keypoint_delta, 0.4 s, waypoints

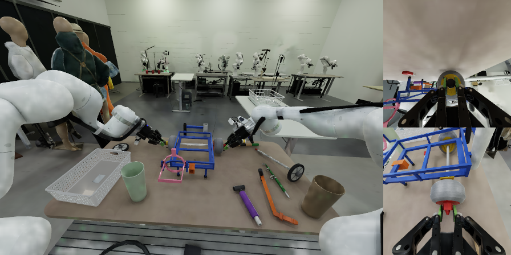R 222 524 732, -70 72 -6, 5 13 99, 28. L -177 523 760, 76 65 -5, 6 1 100, 23. Camera 571, 1 47 88, 100 -1 0

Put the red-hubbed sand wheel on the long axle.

R485502501502503528499495473 L500505499496500477499501523
